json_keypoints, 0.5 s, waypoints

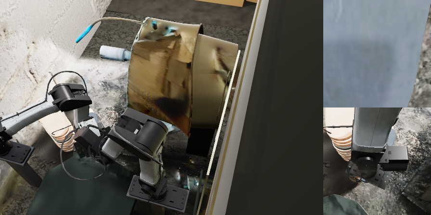R 135 -2 394, 53 54 -65, 72 -70 0, 98. L 214 122 32, 1 6 -100, 38 -92 -5, 98. Camera -325 -416 1410, 55 16 -82, 28 -96 0
{"right": {"points": [71.9, -66.7, 471.9, 92.8, 39.6, 393.5, 177.7, -42.7, 393.6]}, "left": {"points": [212.7, 114.4, 152.1, 236.5, 67.0, 29.3, 191.6, 176.2, 35.4]}}

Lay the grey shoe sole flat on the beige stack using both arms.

{"right": {"points": [72.0, -66.8, 471.8, 92.8, 39.5, 393.3, 177.7, -42.9, 393.4]}, "left": {"points": [240.7, 72.5, 150.7, 281.8, 29.7, 30.8, 207.9, 121.9, 30.8]}}
